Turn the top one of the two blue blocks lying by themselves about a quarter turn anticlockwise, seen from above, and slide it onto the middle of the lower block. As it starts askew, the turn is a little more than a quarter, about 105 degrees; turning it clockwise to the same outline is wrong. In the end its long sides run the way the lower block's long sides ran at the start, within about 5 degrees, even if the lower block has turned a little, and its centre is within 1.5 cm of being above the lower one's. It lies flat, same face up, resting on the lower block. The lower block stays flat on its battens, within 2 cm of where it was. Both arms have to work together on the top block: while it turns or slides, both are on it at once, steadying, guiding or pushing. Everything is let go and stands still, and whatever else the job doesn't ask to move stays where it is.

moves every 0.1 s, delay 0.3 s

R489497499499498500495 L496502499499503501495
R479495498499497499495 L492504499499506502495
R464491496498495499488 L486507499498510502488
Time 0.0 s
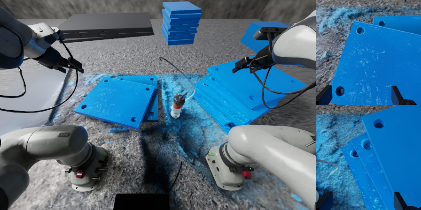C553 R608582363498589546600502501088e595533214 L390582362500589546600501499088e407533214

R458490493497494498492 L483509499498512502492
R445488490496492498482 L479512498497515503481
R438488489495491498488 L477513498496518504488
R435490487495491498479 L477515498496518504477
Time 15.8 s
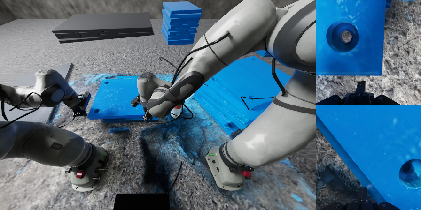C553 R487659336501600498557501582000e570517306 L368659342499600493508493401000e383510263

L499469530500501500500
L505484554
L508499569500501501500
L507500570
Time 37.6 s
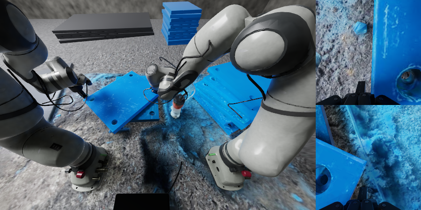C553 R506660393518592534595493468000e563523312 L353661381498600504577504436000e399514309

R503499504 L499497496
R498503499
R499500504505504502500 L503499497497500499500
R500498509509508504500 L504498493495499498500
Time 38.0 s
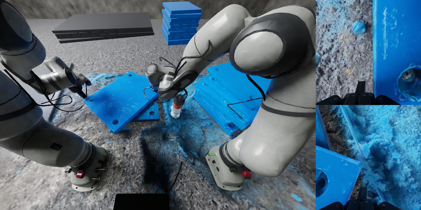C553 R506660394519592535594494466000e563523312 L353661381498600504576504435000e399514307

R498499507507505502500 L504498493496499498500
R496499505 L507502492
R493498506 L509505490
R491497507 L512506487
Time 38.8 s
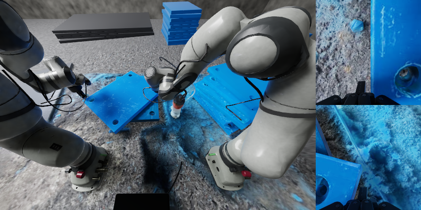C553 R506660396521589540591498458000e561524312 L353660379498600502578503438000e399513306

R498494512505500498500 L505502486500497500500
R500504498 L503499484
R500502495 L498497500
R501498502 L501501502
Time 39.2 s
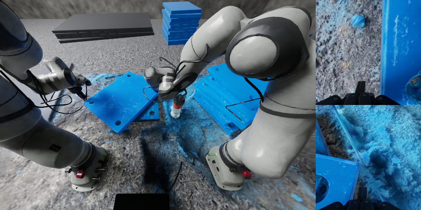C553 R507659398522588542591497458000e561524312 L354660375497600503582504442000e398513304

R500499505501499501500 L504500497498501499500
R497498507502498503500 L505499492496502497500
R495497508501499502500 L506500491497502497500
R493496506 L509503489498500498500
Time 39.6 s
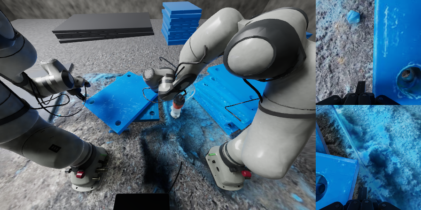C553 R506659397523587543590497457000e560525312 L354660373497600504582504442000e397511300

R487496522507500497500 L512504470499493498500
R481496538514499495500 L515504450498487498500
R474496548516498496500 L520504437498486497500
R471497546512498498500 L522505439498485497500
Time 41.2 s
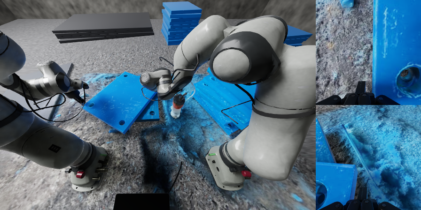C553 R504660408527579556591499458000e554529313 L356659365499600500587501451000e394510294

R482497517502499500500 L513504472499493499500
R475497532504499500500 L517504452498487499500
R500500500500500500500 L500500500500500500500
R500500500 L500500500500500500500
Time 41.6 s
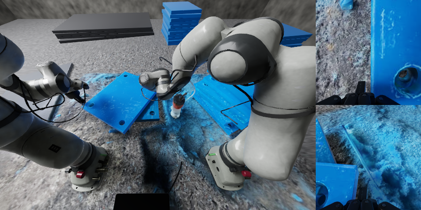C553 R504660408528578555590498457000e553530314 L356659365498600502588502453000e393509292

R496496502 L501503508
L502500502
R502503496 L497499501e500500500
R498499504503499501500 L502500498499503498500
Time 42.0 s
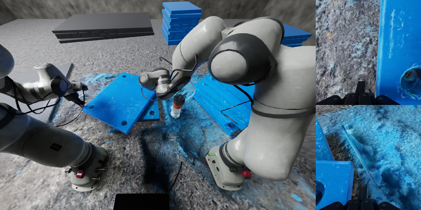C553 R504659409528578556590498457000e553530314 L357659360497600502592503460000e391508287

R496499510505498501500 L504501497497506497500
R493500509504499500500 L504501497498504497500
R490499504 L503501498
R486496503 L504502497
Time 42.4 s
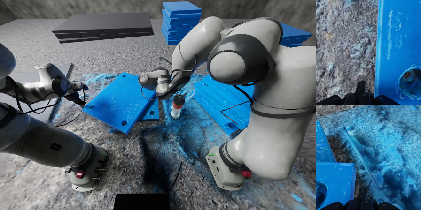C553 R503659409528577557591499458000e553530314 L357659360499600501590502457000e391509287

R482494503 L504501497
R474495515500498502500 L505500485500495500500
R466495527501497503500 L507500473500490500500
R500500500500500500500 L500500500500500500500
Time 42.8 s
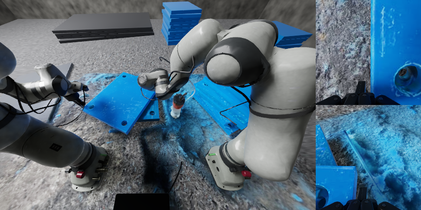C553 R503659411530576558590498456000e552532314 L358660359500600500590500456000e391508287

R500500500 L500500500500500500500
R507500486 L499500512500497501500
R506499491
R502499499 L499498500e499500498
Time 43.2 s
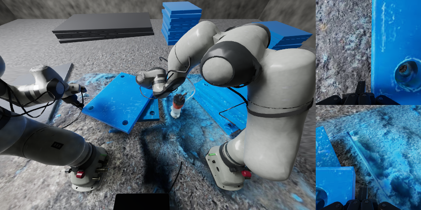C553 R501659413531576557590497456000e550533315 L357659356499600502592501461000e389508282

R500501502
R497501507501497502500 L503500499499502499500
R495500514501496504500 L504501496499504497500
R494499513501497503500 L505502495499503498500
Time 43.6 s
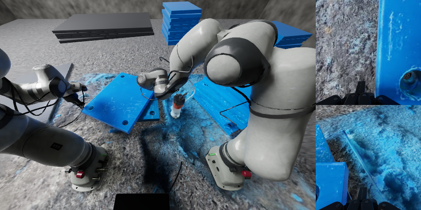C553 R503659410531576557589497455000e552531314 L357659358498600502593502463000e390508285

R491499507 L505502496
R486499500 L506502496
R485499501 L507501495
R474499518 L515502471500492499500
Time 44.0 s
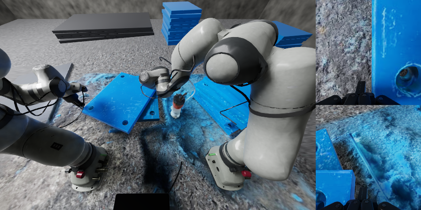C553 R502658415526576559591501459000e552532315 L358660356500600500591500459000e390508284

R463499536 L523502447500484499500
R500500500500500500500 L500500500500500500500
R500500500 L500500500500500500500
R505498485 L496501511499496503500
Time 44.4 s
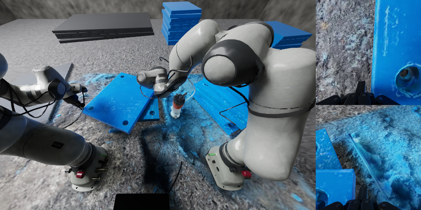C553 R501658415529576559590498457000e551533315 L358659352498600502595502468000e389508282

R505498487 L508501487
L498496495502499498500
R501503503 L498499501
R500502501 L503501503
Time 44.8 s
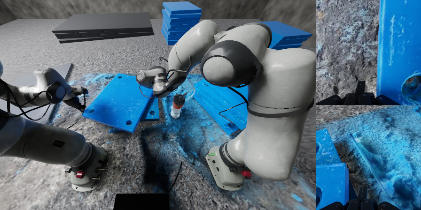C553 R500657415529576558590498457000e551533316 L360660350497600501596503471000e389508278

hold
hold
hold
hold
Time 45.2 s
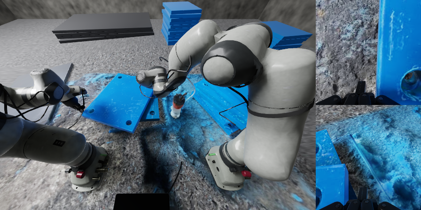C553 R501657415530575559590498457000e551533315 L359659349498600502596502472000e388508276

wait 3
R502489499
R503478499
R504465491
R503461483
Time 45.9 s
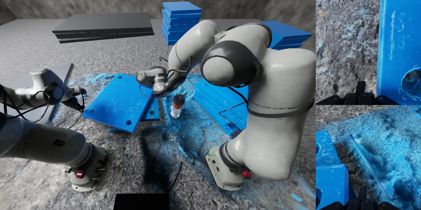C553 R500657415529575559590498457000e551532315 L359659349498600502596502472000e388508276

R490475460494499502500
R479490443489498504500
R474502435486498505500
R475501439487499505500
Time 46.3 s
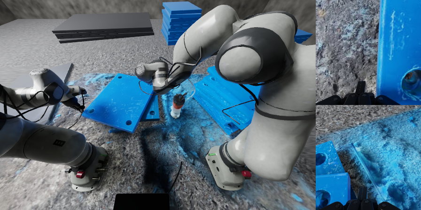C553 R500644411528576558591498458000e556526310 L359659349498600502596502472000e388508276

R475500440488499505500
R475500438488498504500
R475500437487498504500
R475499439487498505500
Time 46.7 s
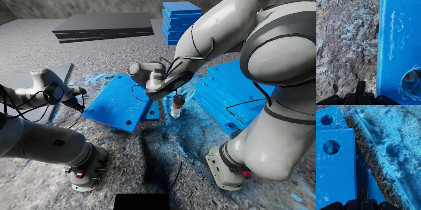C553 R489643386520587545592499461000e560520303 L359659349498600502596502472000e388508276

R475500439488498505500
R475500438488498505500
R475500440488499504500
R476500445488499504500
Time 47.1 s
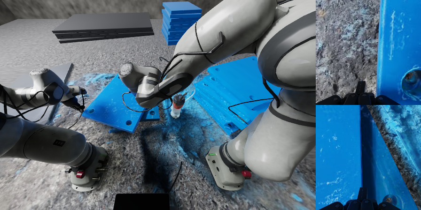C553 R477643360512595529594499465000e561518298 L359659349498600502596502472000e388508276

R478500449489498504500
R478500450490498504500
R480500453491499504500
R481501456491499503500
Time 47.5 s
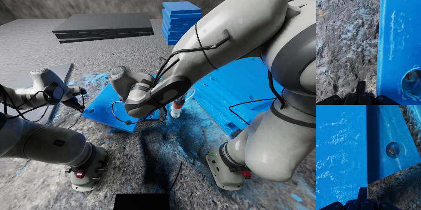C553 R466643336505599513594499467000e561517294 L359659349498600502596502472000e388508276

R482501461494499502500
R483501464
R487508469
R490515476
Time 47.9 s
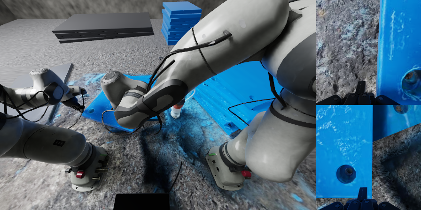C553 R457643317500600501595501469000e559517293 L359659349498600502596502472000e388508276

R495523490
R497525498
R500521502
R501517501
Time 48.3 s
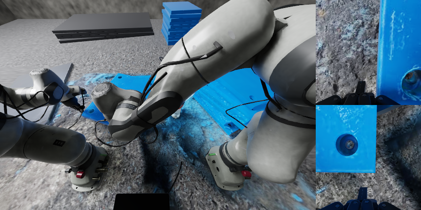C553 R452648305499600500595500469000e554519292 L359659349498600502596502472000e388508276

R501514500
R501513501
R502509505
R504505509
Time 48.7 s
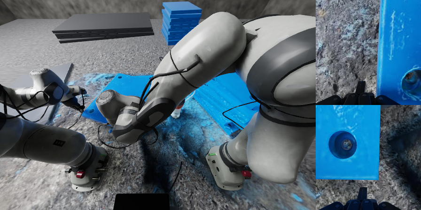C553 R451656306499600500595500469000e550523294 L359659349498600502596502472000e388508276

R503501506
R502500501
R501500498
hold
